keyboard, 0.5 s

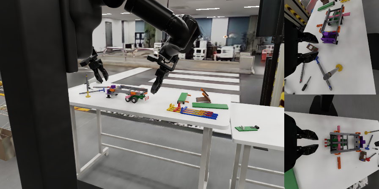R 76 327 1242, -36 91 21, 50 0 86, 20. L -280 300 1465, 39 91 11, -87 33 36, 38. Camera 412, 0 27 96, 100 0 0

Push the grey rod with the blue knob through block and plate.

L> a35 f14 w15 i11 e27 j15 x5
